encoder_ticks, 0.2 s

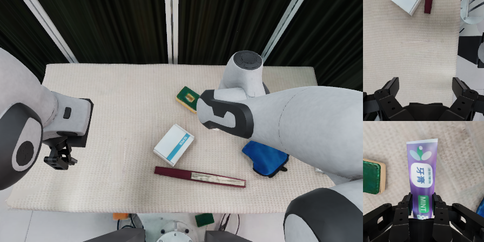R joints 12 17 -2 -131 2 148 -12, 522 -154 78, 0 1 -100, -41 -91 -1, 29. L joints 0 -41 0 -153 1 111 45, 328 256 306, -1 1 -100, -100 0 1, 85. Camera 180 2 848, 37 -1 -93, 3 -100 2
2186,2236,2028,553,2068,3731,1915,29,2053,1584,2047,308,2057,3316,2561,85

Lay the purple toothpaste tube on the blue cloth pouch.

2189,2219,2025,543,2060,3725,1922,0,2053,1584,2047,308,2057,3316,2561,85
